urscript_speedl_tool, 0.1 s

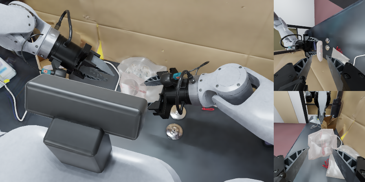R 12 694 369, -84 50 22, 25 0 97, 60. L -76 644 403, 84 50 -23, -48 87 12, 40. Camera 857, 0 88 48, 100 0 0

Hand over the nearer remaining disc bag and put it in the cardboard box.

speedl(in_tool([0.000, 0.000, 0.000, 0.00, 0.00, 0.00]), a=5) # right
rq_move(195) # right
speedl(in_tool([-0.004, -0.006, 0.098, 0.00, 0.00, 0.00]), a=5) # left
rq_move(132) # left
